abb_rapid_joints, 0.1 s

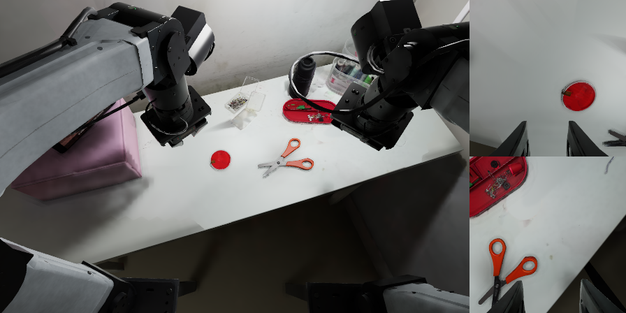R joints 11 83 68 -61 10 44, 299 -204 157, 27 -14 -95, -56 -83 -4, 40. L joints -22 97 78 -68 -4 -63, 297 118 132, 8 4 -100, 64 -76 2, 30. Camera 48 5 569, 42 3 -91, 2 -100 -2
T_ROB_R: MoveAbsJ [10.6,83.4,68.2,-60.9,10.5,43.7], vmax, fine, tool0;
T_ROB_R: g_MoveTo 40.2;
T_ROB_L: MoveAbsJ [-22.5,96.9,78.3,-68.2,-3.9,-62.7], vmax, fine, tool0;
T_ROB_L: g_MoveTo 29.5;

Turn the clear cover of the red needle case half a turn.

T_ROB_R: MoveAbsJ [7.2,73.9,65.4,-61.8,14.4,34.9], vmax, fine, tool0;
T_ROB_R: g_MoveTo 41.6;
T_ROB_L: MoveAbsJ [-24.3,101.2,79.4,-67.4,-1.5,-70.9], vmax, fine, tool0;
T_ROB_L: g_MoveTo 25.6;
